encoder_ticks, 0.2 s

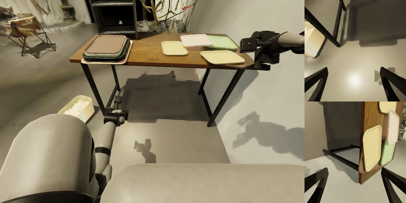R joints -76 85 -67 -110 9 9 -33, 547 -331 147, 70 12 -70, 71 -2 71, 90. L joints 7 13 0 -97 0 40 1, 584 279 -254, 73 14 -67, 1 -98 -19, 89. Torso joints 360. Base. Camera 63 59 375, 70 0 -71, 0 -100 1
1188,3020,1282,798,2149,2156,1678,90,2124,2200,2053,942,2052,2502,2060,89,360,0,0,2048

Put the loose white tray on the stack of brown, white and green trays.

1188,3020,1282,798,2148,2156,1678,89,2124,2200,2053,942,2052,2502,2060,89,360,10,2,2049
